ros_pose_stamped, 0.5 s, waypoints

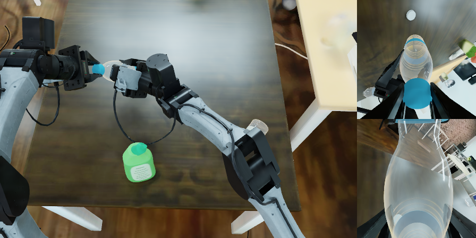R 525 180 151, 51 81 -29, 73 -24 64, 61. L 482 232 219, 49 -46 -74, 87 18 46, 31. Camera 2 1 883, 45 1 -89, 3 -100 1
right_pose: {position: {x: 0.5247, y: 0.1799, z: 0.1507}, orientation: {x: -0.517, y: -0.613, z: -0.592, w: 0.082}}
right_gripper: {position: 0.0608}
left_pose: {position: {x: 0.4818, y: 0.2322, z: 0.2186}, orientation: {x: 0.639, y: 0.678, z: 0.001, w: 0.363}}
left_gripper: {position: 0.0312}

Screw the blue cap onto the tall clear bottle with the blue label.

right_pose: {position: {x: 0.5102, y: 0.1959, z: 0.1791}, orientation: {x: -0.483, y: -0.613, z: -0.618, w: 0.098}}
right_gripper: {position: 0.0500}
left_pose: {position: {x: 0.4840, y: 0.2280, z: 0.1920}, orientation: {x: 0.843, y: 0.415, z: 0.111, w: 0.324}}
left_gripper: {position: 0.0206}
